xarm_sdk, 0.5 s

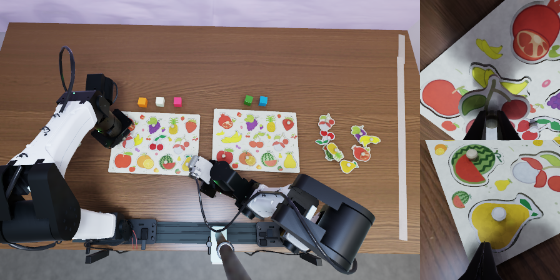R 184 39 18, 36 70 -61, 90 -44 2, 0. L 282 269 71, 1 0 -100, 77 -63 1, 11. Camera 60 0 795, 29 -1 -96, 1 -100 1
right.set_servo_cartesian([183.9, 39.0, 18.4, 178.5, -52.1, 64.9])
right.set_gripper_position(0)
left.set_servo_cartesian([282.1, 268.7, 71.3, 179.5, -0.2, 50.8])
left.set_gripper_position(95)

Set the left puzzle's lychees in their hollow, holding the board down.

right.set_servo_cartesian([176.3, 28.6, 3.1, 179.6, -47.8, 64.0])
left.set_servo_cartesian([283.9, 110.0, 67.0, 180.5, -1.0, -11.2])
left.set_gripper_position(34)
